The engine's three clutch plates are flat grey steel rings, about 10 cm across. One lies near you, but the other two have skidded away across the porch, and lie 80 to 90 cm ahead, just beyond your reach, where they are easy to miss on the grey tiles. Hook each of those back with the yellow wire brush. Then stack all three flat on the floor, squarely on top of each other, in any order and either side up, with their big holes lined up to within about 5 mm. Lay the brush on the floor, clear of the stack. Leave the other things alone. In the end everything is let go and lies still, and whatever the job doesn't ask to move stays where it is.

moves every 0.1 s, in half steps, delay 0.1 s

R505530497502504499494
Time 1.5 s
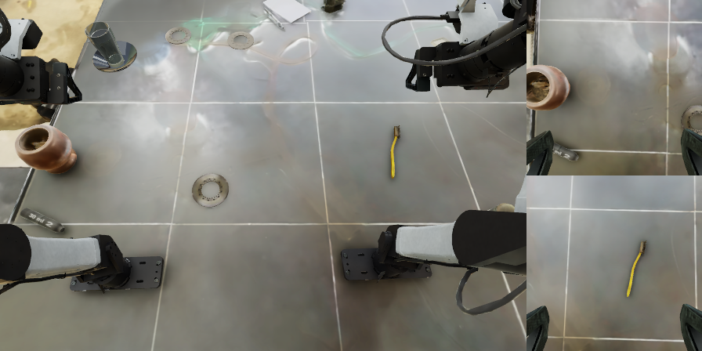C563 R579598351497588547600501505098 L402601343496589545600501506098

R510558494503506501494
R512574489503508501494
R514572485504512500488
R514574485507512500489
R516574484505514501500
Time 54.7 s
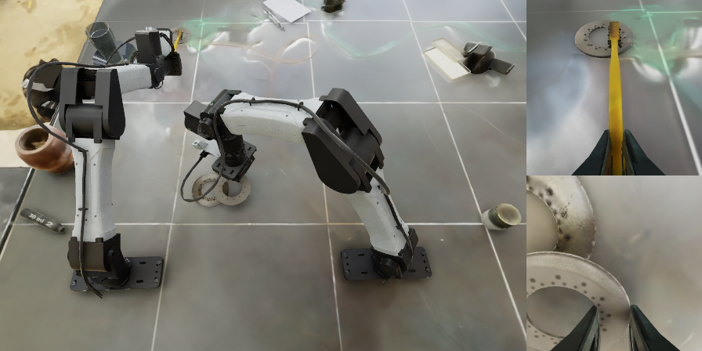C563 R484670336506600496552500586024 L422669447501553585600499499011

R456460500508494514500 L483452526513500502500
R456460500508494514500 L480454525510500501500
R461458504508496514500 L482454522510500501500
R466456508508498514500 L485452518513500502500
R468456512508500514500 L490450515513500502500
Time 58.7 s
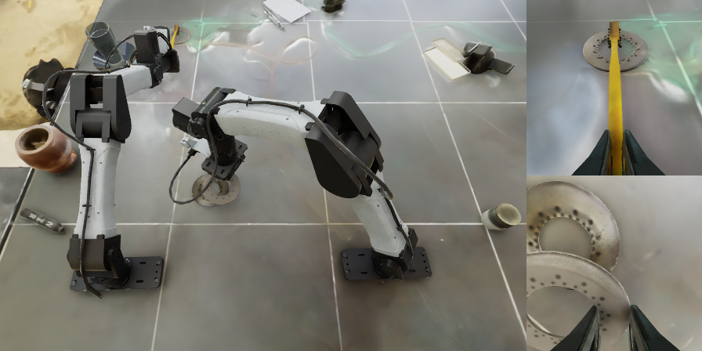C563 R477665335500600500549500587024 L418672454501549587600499500011

L501550490488502500500
L501550481481502499500
L501550458477500500500
L500540440479500500500
L500538417479500500500
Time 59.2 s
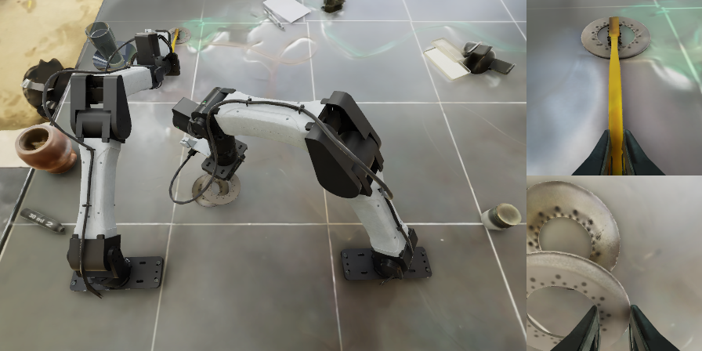C563 R477665335500600500549500587024 L418675452501553585600499500011

L501534409481500499500
L500530428484500500500
L499530427487500501500
L500532419488500500500
L500530428487500501500
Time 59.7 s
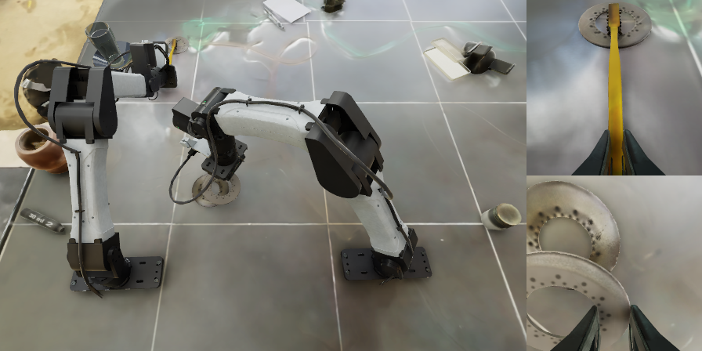C563 R477665335500600500549500587024 L418676437501559581600499500011

L501530426487500501500
L501530418488500500500
L500532428488502500500
L501532426488502500500
L499532418488500500500
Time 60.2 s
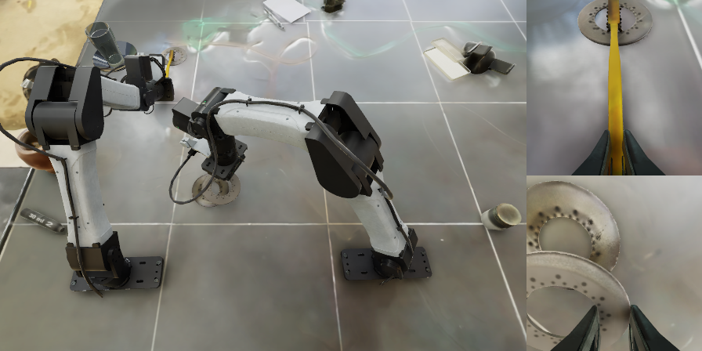C563 R477665335500600500549500587024 L418676423500561579600499500011

L499532427488500500500
L500532424488500500500
L500532417488500500500
L499532427488500500500
L500532424488500500500
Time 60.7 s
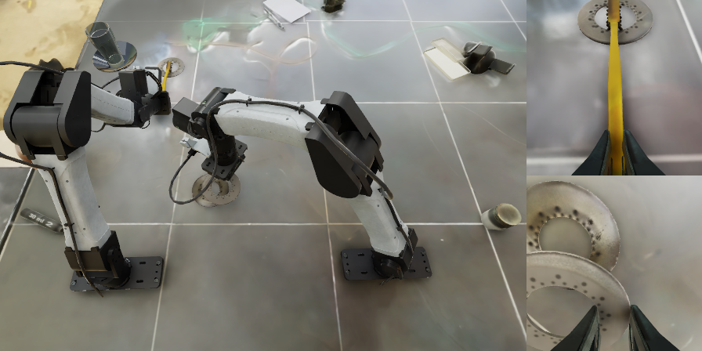C563 R477665335500600500549500587024 L418676409500563578600499500011

L500532417488500500500
L500532424487500501500
L499532422487500501500
L499532415488500500500
L501532426488502500500
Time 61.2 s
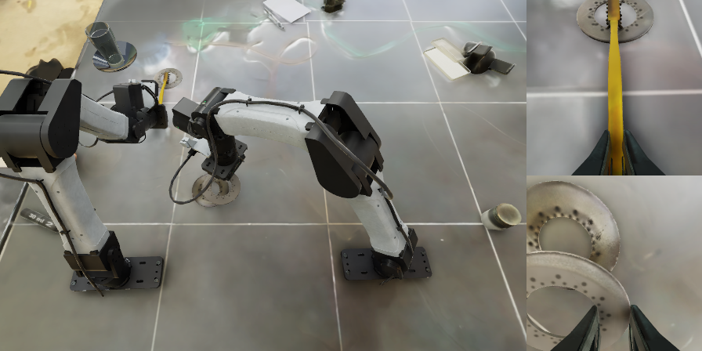C563 R477665335500600500549500587024 L418676395500564577600499500011

L499534422488500500500
L499534415488500500500
L500534424487500501500
L500534419484500500500
L500534412481500499500
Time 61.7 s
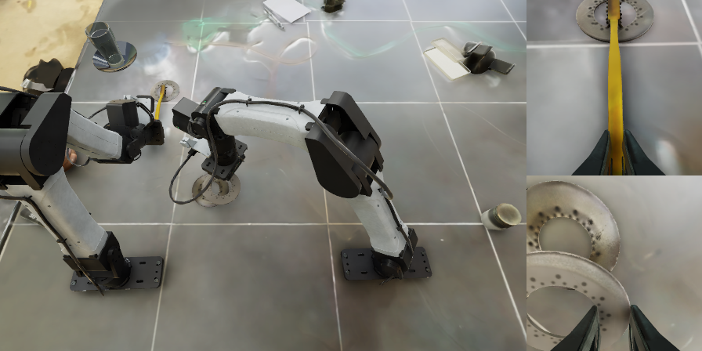C563 R477665335500600500549500587024 L417676382500565576600499500011

L501534421481502499500
L499534418479500500500
L501534409479500500500
L501534418479502500500
L501534426479502500500
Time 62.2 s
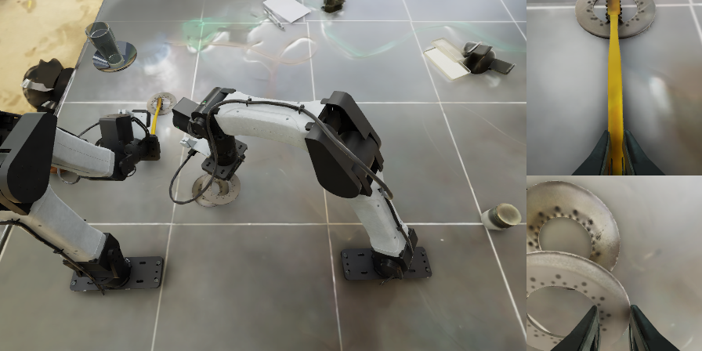C563 R477665335500600500549500587024 L417676368500569573600499500011

L501534426478502501500
L501534426477502500500
L500536433477502500500
R481516507 L501514453479502500500
R461530513 L502494464484502500500
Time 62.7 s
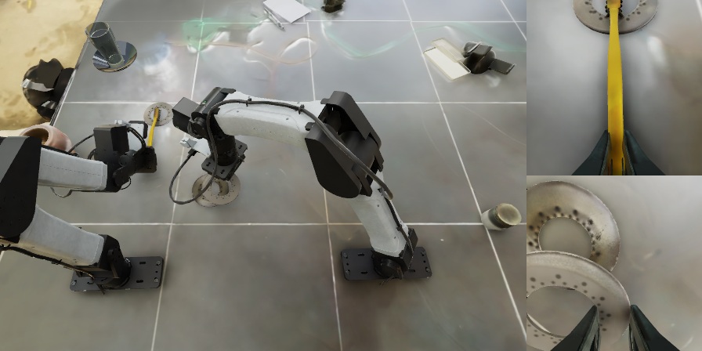C563 R477665335500600500549500587024 L417676358500573568600500500011

R448540518 L503472482493502500500
R452538516 L502460499502502499500
R461522513 L502460511
R473510509 L504462519507502500500
R479504508 L504468519509502499500
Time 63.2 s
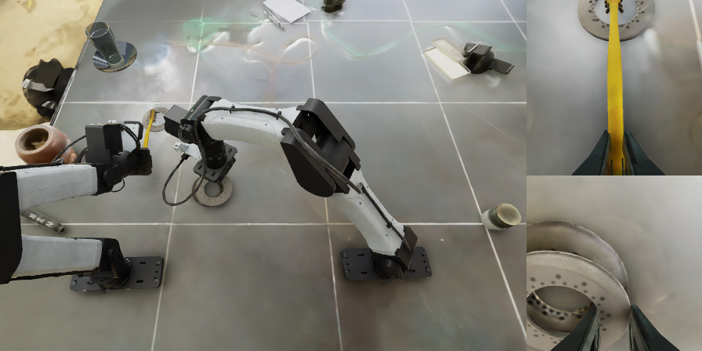C563 R471673337501600499548500588024 L417670354500575566600500501011

R485504506 L505472516507502500500
R483504507 L504478514506502499500
R483504507 L505480513504502500500
R483504507 L505480513504502500500
R483504507 L504480514504502500500
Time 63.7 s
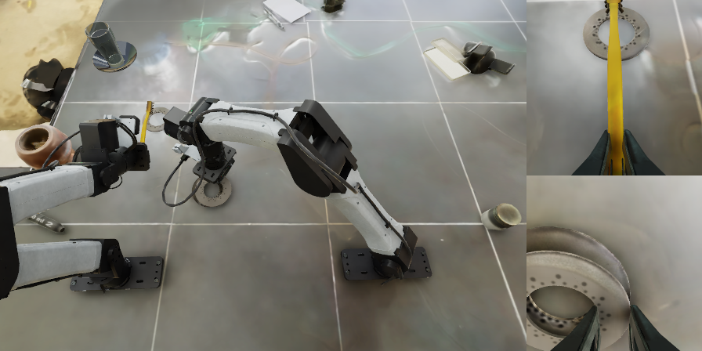C563 R470675337502600499548500588024 L417665355500571570600500501011

R482504508 L505480513504502500500
R485504506 L504486511
R485502506 L503492510
R485498506 L505496509
R485498506 L505498509
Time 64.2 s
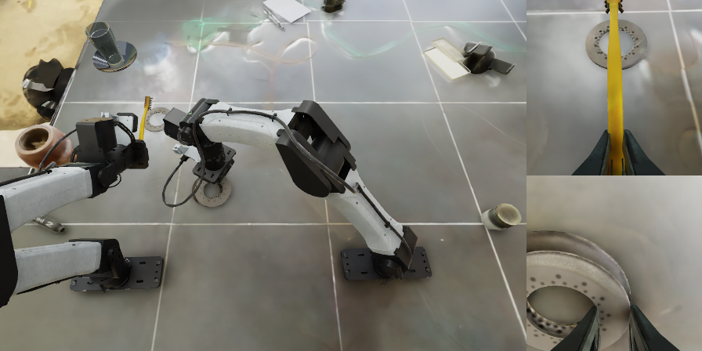C563 R470675338502600499548500588024 L417663356500569573600500501011

R485498506 L505498509
R487498505 L505498509
R492498502 L504500507
R496500500 L504504502
L502508499
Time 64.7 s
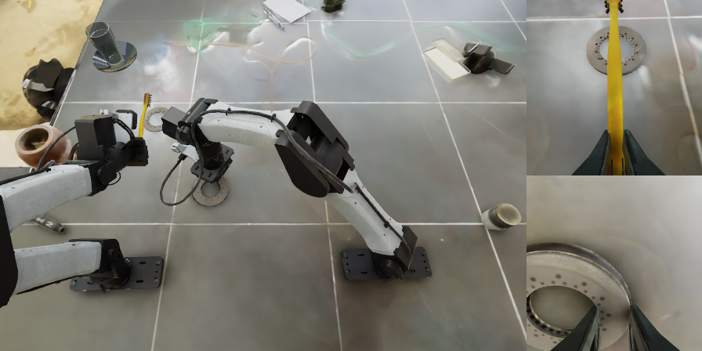C563 R468675338500600500548500588024 L417661357500568573600500501011

L502508499
L502504499
hold
hold
hold
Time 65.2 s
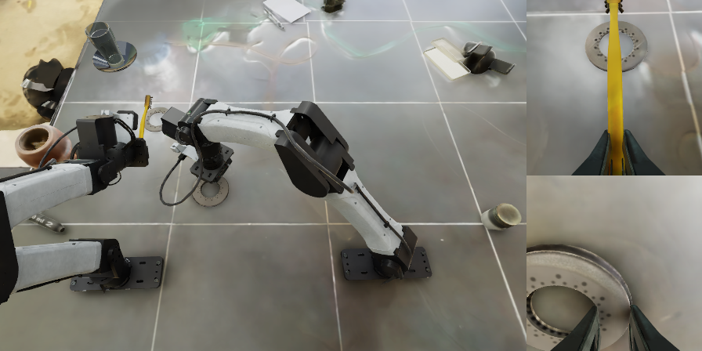C563 R468675338500600500549500587024 L417662357500569572600500501011

R500500500500500500522 L475510505497488499500
R500500500500500500522 L449518508496474500500
R500500500499500498511 L432528509493462500500
L424526512495456499500
R503502498 L428532511497458499500
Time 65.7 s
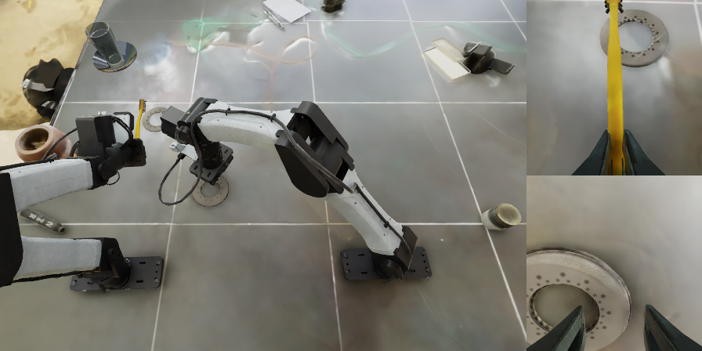C563 R467675339499600500549500587045 L411667358494573568600499510011

R507506496 L436538509500462500500
R507490496 L454544504500472500500
R505474497 L464546498497478499500
R505450501501502502500 L476544491497484499500
R508434507502504503500 L483542487497486499500
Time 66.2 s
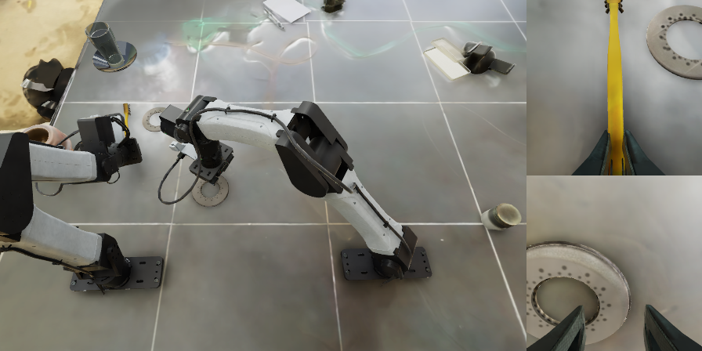C563 R468673338501600499549500587045 L403674361484573566597499525011

R535430512503512505500 L486532483497490499500
R550422522507518512500 L489526476495490499500
R561422522508520514500 L488520475496492500500
R573428530508524514500 L490520475496492500523
R581442529507526512500 L490520475493492500523
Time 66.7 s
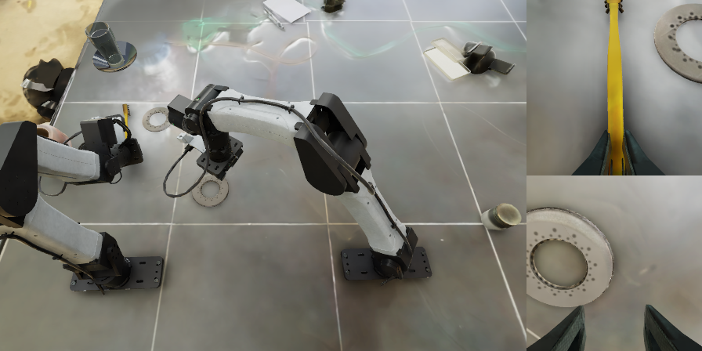C563 R475665339500600500554500584045 L402676363482572567596499527015

R591450526508528509500 L490520475493492500514
R569458520507522508500 L490520475493492500500
R569456520508522509500 L495504468490494499505
R575458522509524508500 L499488462485494497505
R592456523509528508500 L503470461486496496500
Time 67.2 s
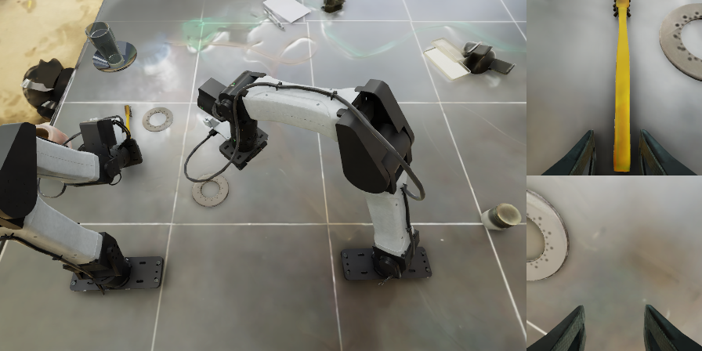C563 R489660342496600503566500575045 L401676360481573565596499529036

R573458523509524508500 L506466483494498497500
R573460523509522508500 L507452496499500498505
R579462521510524506500 L507436505502502499505
R594462522510526506500 L508420509505502497500
R574464520510522506500 L507420528513504499500
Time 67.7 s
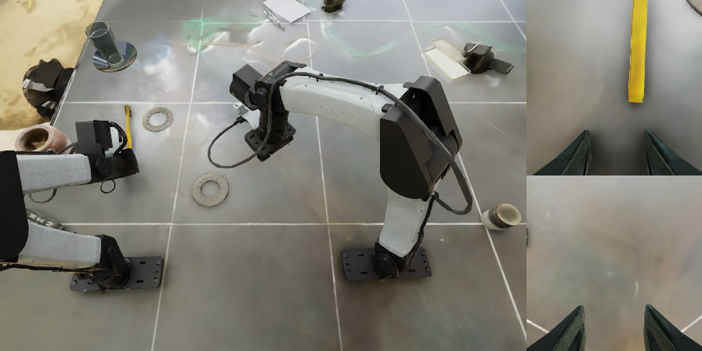C563 R504654346494600506577501564045 L402675349482584551595502531041

R574464520511522507500 L508420542513506499500
R580468519510522506500 L511426542505508497500
R594466519512526505500 L514424548502510496500
R573468515512520505500 L515428549509510495500
R573468515511520503500 L517440562504514495500
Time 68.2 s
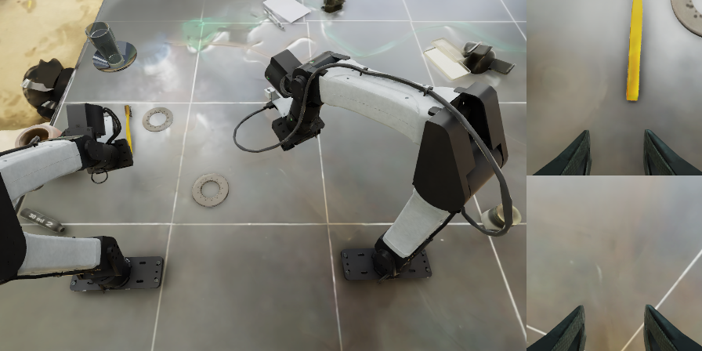C563 R518649350492599512586501552045 L402667350482587546595503532041

R581470516511522503500 L521450569496518493500
R595468517511526503500 L522452582491522492500
R578472511510520501500 L520456571496520493500
R575472510510518501500 L522464575497522495506
R583476508509518499500 L524472574492524493506
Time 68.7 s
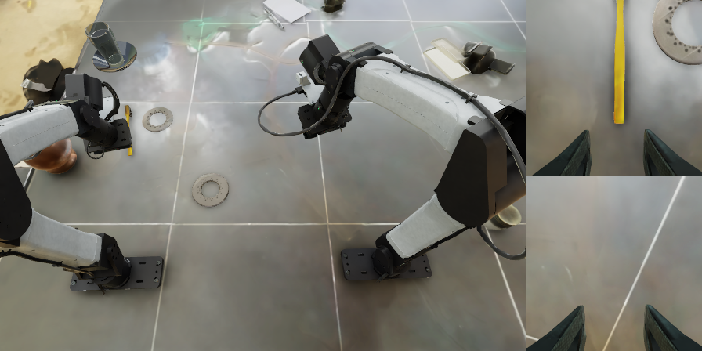C563 R531644355491598519593501538045 L403663359488592537596502527043

R597474509510522501500 L526476584489526493500
R575476503507516500500 L526476573496524493500
R574476501507514500500 L527482575497524495500
R579478501506516499500 L529488574492526493500
R588472505509520499500 L529494582490526494500
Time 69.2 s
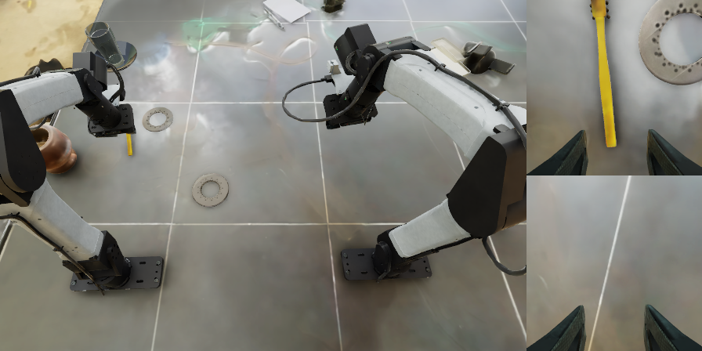C563 R546640359493597524597501523045 L403664369493597524598502519047

R571476498507514500500 L529492571494524494500
R561478497507512500500 L531488565497522495500
R554480497506510499500 L530486559497522495500
R549478497506508499500 L529488557500520496500
R544478496506506499500 L528488553501518495500
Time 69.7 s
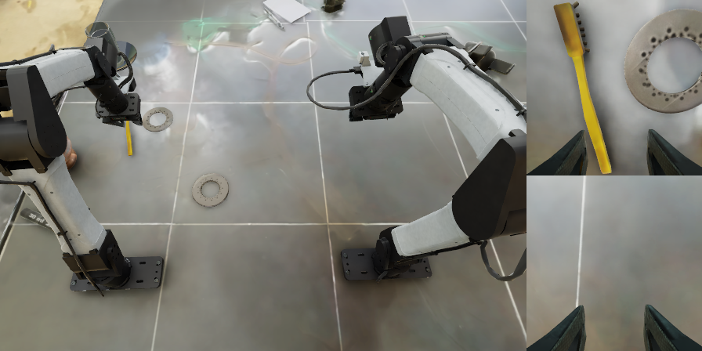C563 R559637361497596528599500511045 L405667378496599513599502511047

R537474497509506499500 L526486545501516495500
R531472498509504499500 L527486542502516496500
R527472498510504501500 L526486538504516495500
R525474499509504499500 L527486535504514495500
R525472499510504501500 L525484536502514496500
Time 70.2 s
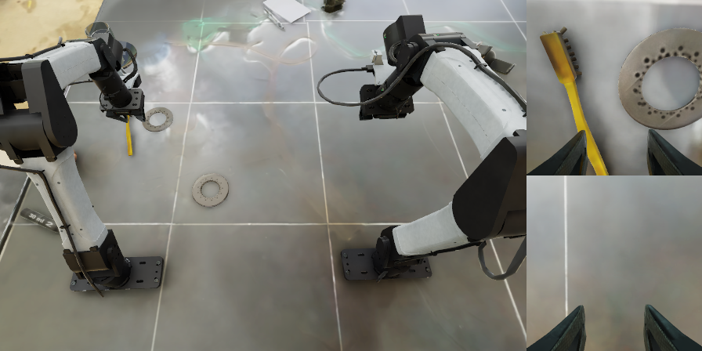C563 R564637362499596528600500506045 L405668382497600509600502507047

R524470502510504501500 L525484536502514496500
R522470501510502501500 L526486533504514495500
R513470499510500501500 L525484527507512496500
R508474498507498500500 L523482524507510496500
R505474497507498500500 L523482524507510496500
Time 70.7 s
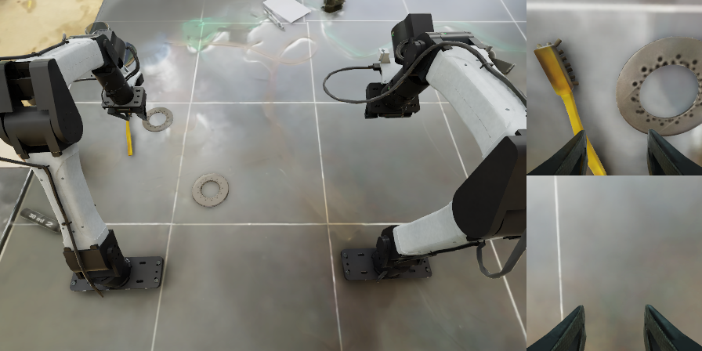C563 R567636362500596529600500503045 L405669384498600506600502505047

R506474499508498502500 L523482524507510496500
R506476499508498502500 L525482523507510496500
R505480497507498500500 L521486516507508496500
R502486499 L512492509502506496500
R501494497 L505494504
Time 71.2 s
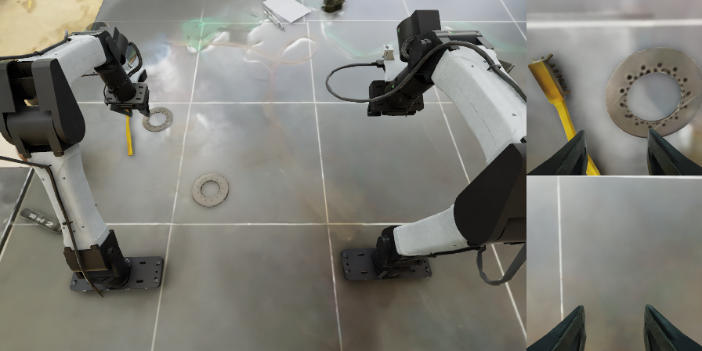C563 R568633362499595532600500504045 L408667386499600508600501501047

L501496506
hold
hold
hold
hold
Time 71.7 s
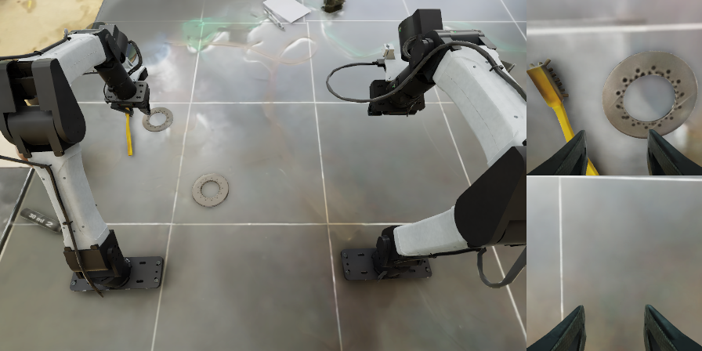C563 R568633362499595532600500504045 L409667387500600509600500500047

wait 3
L499518505496498500500
L496538514488498500500
L496550514487498501500
L497552511487498501500
L497536506492500502500
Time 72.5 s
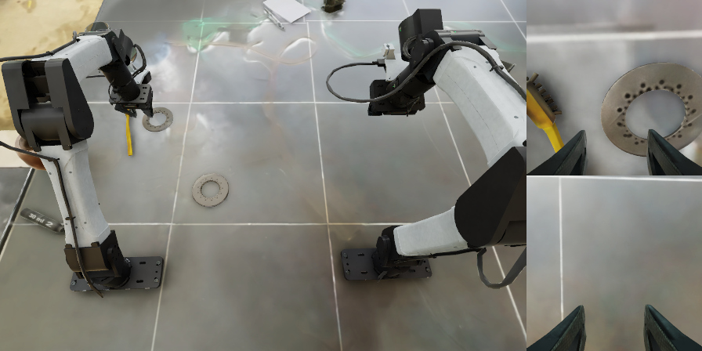C563 R568633362499595532600500504045 L408673389501600503600499500047

L497526506
L496522505
L497524502
L497522502
L498522497
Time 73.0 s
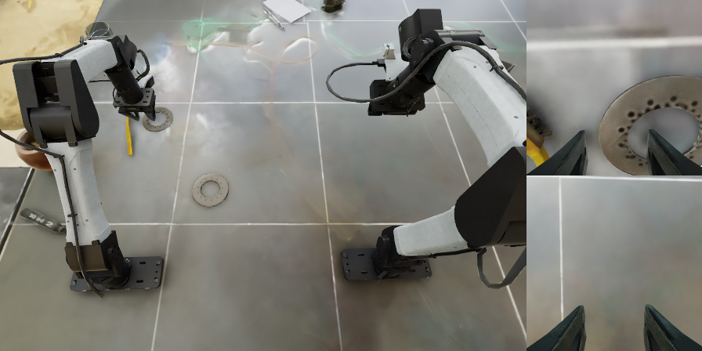C563 R568633362499595532600500504045 L408677390501600501600499500047

L498522492
L499522494
L499522494
L499522494
L498522492496498500494
L498522492496498500494
L498520492496498500487
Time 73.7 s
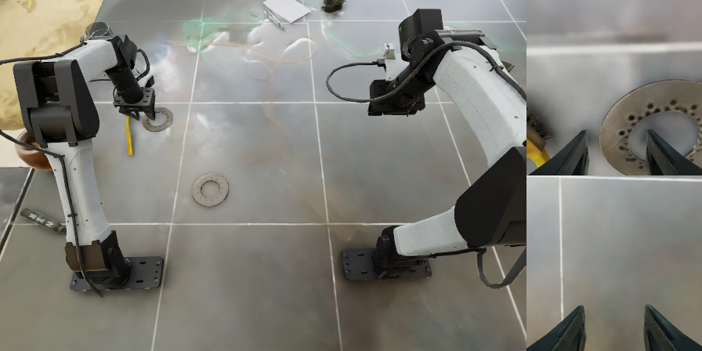C563 R568633362499595532600500504045 L408677391500600502600500500043

L498520489496498500487
L497522488496498500487
L498520485494498501487
L498520485493500500487
L499520482493500500487
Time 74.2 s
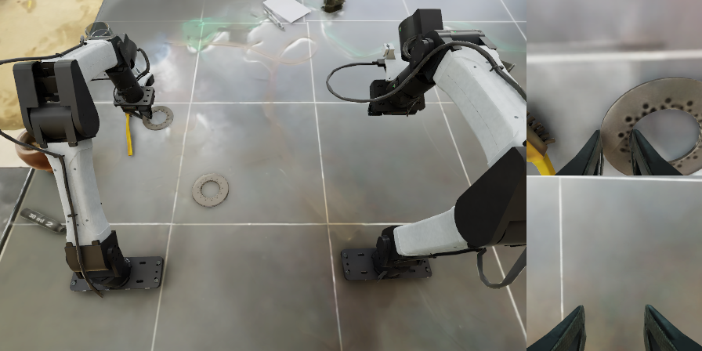C563 R568633362499595532600500504045 L408677392500600504600500500024

L500520484493500500487
L499520482491498501494
L499520482491498501494
L499506482493498500494
L500492484493500500504
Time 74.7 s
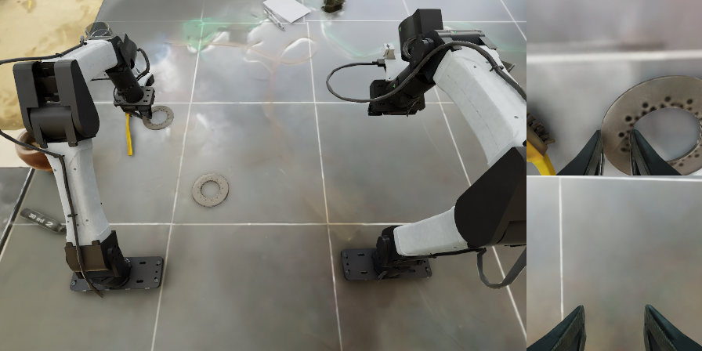C563 R568633362499595532600500504045 L408677392500600504600500500023

L499470482493500500500
L500448484
L505424485498502501500
L510400494508506502500
L525394483514512501500
L539386471519518501500
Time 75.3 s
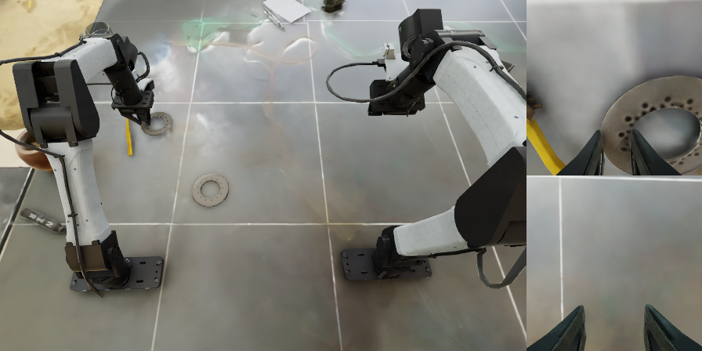C563 R568633362499595532600500504045 L409675384501600492600499499023

L542384464522520501500
L544398456521522500500
L544418449519522501500
L547430441516524500500
L534434462516518500500
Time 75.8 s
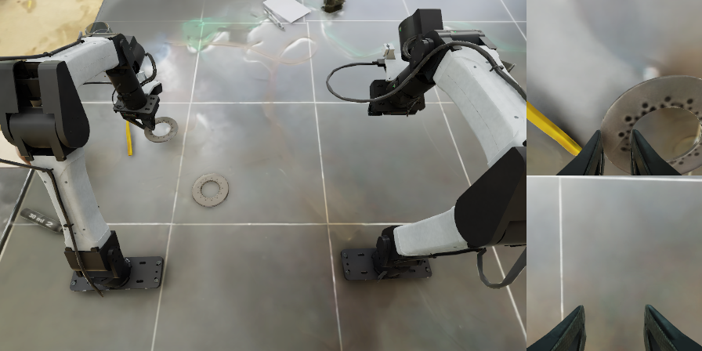C563 R568633362499595532600500504045 L418666372500600493599499486023

L535440464516518500500
L536450458518518499500
L546456443515522498500
L537452460517518497500
L536456463517518497500
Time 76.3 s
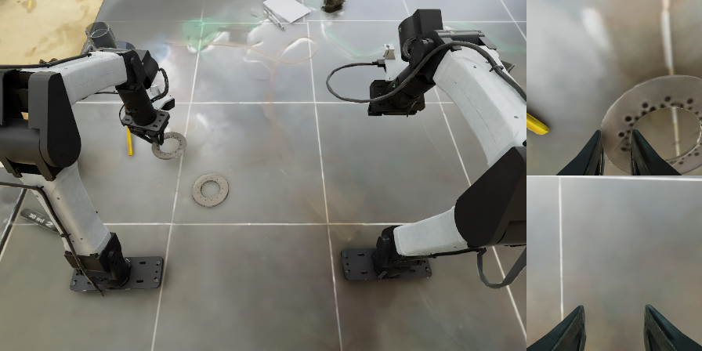C563 R568633362499595532600500504045 L427666360499600492597499474023

L540462456517518497500
L548466442515522498500
L538462462517516497500
L536464463516516495500
L539468459516516495500
